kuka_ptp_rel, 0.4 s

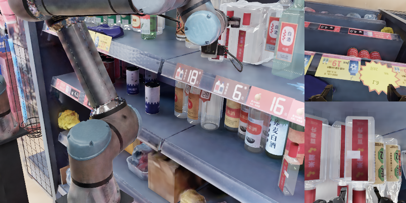R joints 15 -116 111 -26 -11 -148, 435 -407 773, 91 40 -9, -41 91 0, 44. L joints 73 -127 111 -102 -83 -15, 368 361 730, 50 -2 -87, 0 100 -3, 88. Camera -454 -932 947, 68 61 -40, 67 -75 0

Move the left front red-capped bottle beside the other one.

R: PTP_REL {A1 0.05, A2 0.48, A3 -0.35, A4 1.06, A5 -0.03, A6 -0.93}
R: GRIP(4.3)
